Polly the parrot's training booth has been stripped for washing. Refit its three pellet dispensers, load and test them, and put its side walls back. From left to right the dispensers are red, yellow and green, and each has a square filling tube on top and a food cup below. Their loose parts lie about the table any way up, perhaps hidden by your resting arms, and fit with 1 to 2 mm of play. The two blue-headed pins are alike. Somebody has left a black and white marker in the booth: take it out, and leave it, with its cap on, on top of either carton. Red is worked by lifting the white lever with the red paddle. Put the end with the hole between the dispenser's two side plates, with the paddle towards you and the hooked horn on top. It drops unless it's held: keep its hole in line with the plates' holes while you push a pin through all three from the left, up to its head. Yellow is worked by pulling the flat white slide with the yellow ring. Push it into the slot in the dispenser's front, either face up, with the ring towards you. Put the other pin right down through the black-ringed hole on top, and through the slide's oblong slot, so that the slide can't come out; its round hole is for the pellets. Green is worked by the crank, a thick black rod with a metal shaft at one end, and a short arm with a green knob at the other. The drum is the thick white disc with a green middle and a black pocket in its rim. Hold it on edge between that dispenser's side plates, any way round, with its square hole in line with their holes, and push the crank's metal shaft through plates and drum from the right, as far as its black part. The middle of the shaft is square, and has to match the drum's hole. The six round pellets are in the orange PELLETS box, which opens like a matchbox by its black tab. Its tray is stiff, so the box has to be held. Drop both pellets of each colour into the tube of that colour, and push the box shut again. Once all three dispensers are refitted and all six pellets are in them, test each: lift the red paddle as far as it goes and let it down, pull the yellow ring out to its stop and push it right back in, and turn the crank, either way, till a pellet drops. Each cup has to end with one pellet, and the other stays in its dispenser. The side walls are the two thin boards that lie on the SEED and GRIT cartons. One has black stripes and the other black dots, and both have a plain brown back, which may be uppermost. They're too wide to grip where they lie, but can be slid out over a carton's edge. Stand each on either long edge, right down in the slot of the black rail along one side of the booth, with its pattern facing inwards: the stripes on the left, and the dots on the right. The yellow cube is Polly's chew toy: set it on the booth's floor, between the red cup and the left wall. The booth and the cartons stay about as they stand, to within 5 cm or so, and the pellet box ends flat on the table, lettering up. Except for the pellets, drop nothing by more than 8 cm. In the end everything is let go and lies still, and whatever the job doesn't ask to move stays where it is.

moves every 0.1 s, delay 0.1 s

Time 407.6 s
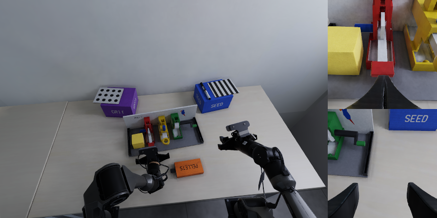C552 R567672338479571568596503526058 L474700342488549586599498515000

L453483498485514504500
L460489498486514504500
L468494497486514504500
L480501494488512503500
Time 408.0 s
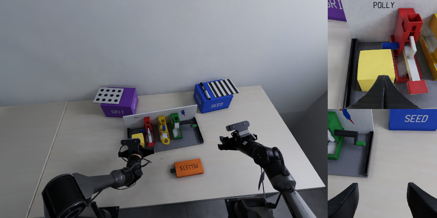C552 R567672338479571568596503526058 L459690344496557582600499505000

L489506492490510502500
L496512491492507501500
L501515491493505501500
L503515491494503501500
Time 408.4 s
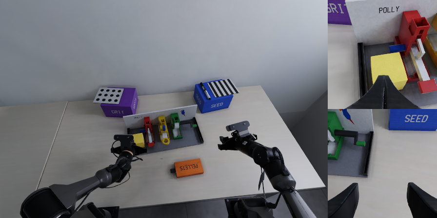C552 R567672338479571568596503526058 L455688345501560580600501499000

L504514491494503501500
L504514491495503500500
L504514491495503500500
L504514491495503500500
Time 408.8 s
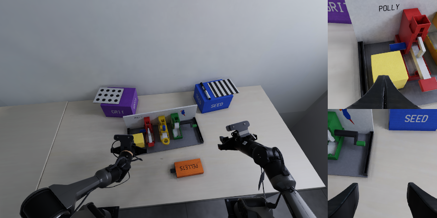C552 R567672338479571568596503526058 L455688344500561580600502498000

L504514491495502500500
L504514491495502500500
L503513492495502500500
L503513492495502500500
L503513492495502500500
L503514492495502500500
L503513492495502500500
L504513492495502500500
L496508492497501499500
L487502492499499498500
L471492490503496498500
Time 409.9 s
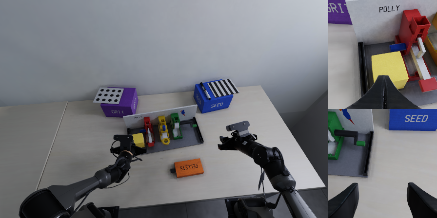C552 R567672338479571568596503526058 L453687344500559581600501499000

L460486488506494498500
L449481482509491498500
L442479478511489499500
L436479479512487506500
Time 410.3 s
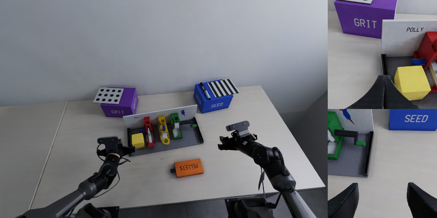C552 R567672338479571568596503526058 L436676340491547588599496512000

L434480483512487513500
L439482499507488524514
L445483514502490531507
L453489530495493537500
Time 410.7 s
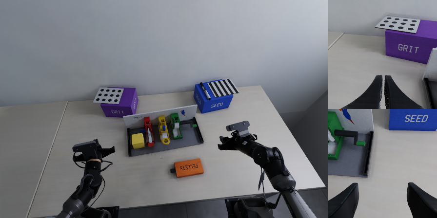C552 R567672338479571568596503526058 L413665336466529590594514531008

L459493541491496538500
L459502548487498539507
L457509551485500538508
L453519552484502537509
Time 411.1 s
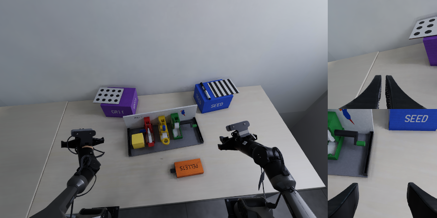C552 R567672338479571568596503526058 L397662351449520584576556533011

L451528552482503535505
L452541548482506532507
L454549545482508529505
L469551552485514528507
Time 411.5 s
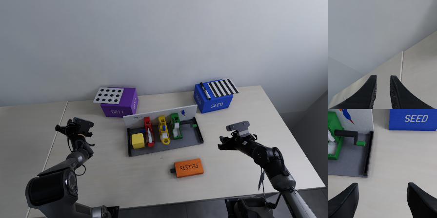C552 R567672338479571568596503526058 L379671367445514582548586518020

L484549560488520528505
L510538566493524525505
L530529569496527523500
L544524562499527520500
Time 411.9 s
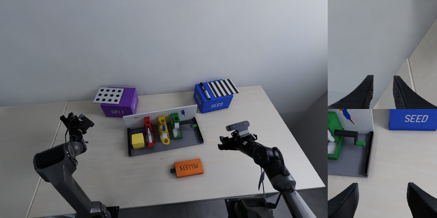C552 R567672338479571568596503526058 L376681387461506592521598503026

L551525556500526517500
L549527543500522513500
L544527532499518511500
L532525520498513507500
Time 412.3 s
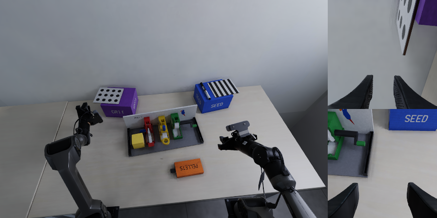C552 R567672338479571568596503526058 L389685403486497599503600503026

L524522513497509504500
L515520507496505501500
L510518503496503500500
L508518501496502499500
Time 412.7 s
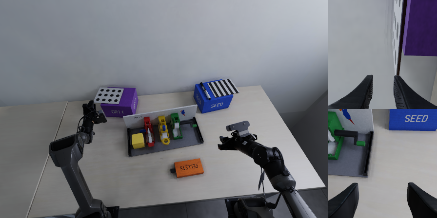C552 R567672338479571568596503526058 L393686406493496600498600504026

L507518501496501499500
L506518501496501498500
L505518501496500498500
L505518500495500498500
